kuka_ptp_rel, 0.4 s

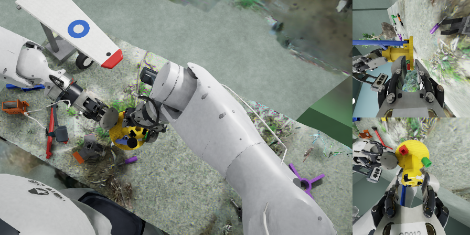R joints -155 67 144 -95 68 26 54, 349 -2 182, -23 40 -89, 23 -86 -45, 62. L joints 160 57 -111 -104 102 39 22, 343 72 138, -3 -89 -46, 2 46 -89, 20. Camera 176 -213 956, 30 17 -94, 48 -88 0

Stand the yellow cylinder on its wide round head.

R: PTP_REL {A1 0.00, A2 0.00, A3 0.00, A4 0.12, A5 0.01, A6 0.00, A7 -0.02}
R: GRIP(21.0)
L: PTP_REL {A1 -2.30, A2 -2.56, A3 1.59, A4 -0.43, A5 -0.06, A6 0.32, A7 2.90}
L: GRIP(20.7)
